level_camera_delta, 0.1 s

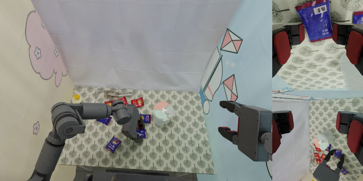R 430 822 316, 3 83 56, -2 56 -83, 106. L 39 1239 353, 28 96 -4, 22 -2 98, 75. Camera 1261, 0 87 49, 100 0 0

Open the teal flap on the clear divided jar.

R500500500500500500500 L499501504499517500497
